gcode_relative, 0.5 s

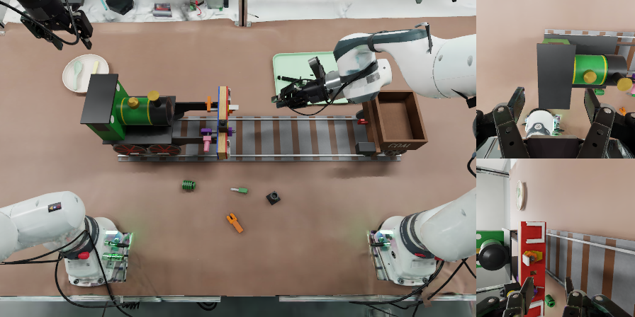R 438 -109 183, 1 87 -50, 6 -50 -87, 38. L 444 451 457, 0 0 -100, 3 -100 0, 70. Camera -92 21 1039, 35 1 -94, 0 -100 -1

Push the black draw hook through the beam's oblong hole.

T1 G91 G1 X72.0 Y-75.4 Z-7.1 A-20.8 B-14.1 C19.6 S38.1
T2 G91 G1 X0.0 Y0.0 Z0.0 A0.0 B0.0 C0.0 S70.3
